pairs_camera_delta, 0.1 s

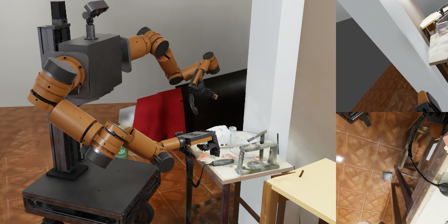R 166 219 1862, 15 92 37, -99 12 11, 82, tips -95 -67 155, -125 -151 153, -102 -172 151, -37 -90 43, -18 -109 35. L 265 -82 2346, 86 47 -20, -37 31 -88, 151, tips -94 46 167, -183 208 115, -159 231 111, -37 91 42, -19 109 35. Camera 864, 0 -94 -34

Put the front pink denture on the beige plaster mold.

R: position x=+1 y=+6 z=+3 rotation rx=+0.1 ry=+0.1 rz=+0.0 grip=-1 thumb thumb_x=+0 thumb_y=+0 thumb_z=+0 ring ring_x=+0 ring_y=+0 ring_z=-1 little little_x=+0 little_y=+0 little_z=+0 | L: index index_x=+0 index_y=+0 index_z=+1 middle middle_x=+0 middle_y=+0 middle_z=+0 ring ring_x=+0 ring_y=+0 ring_z=+0 little little_x=+0 little_y=+0 little_z=+0
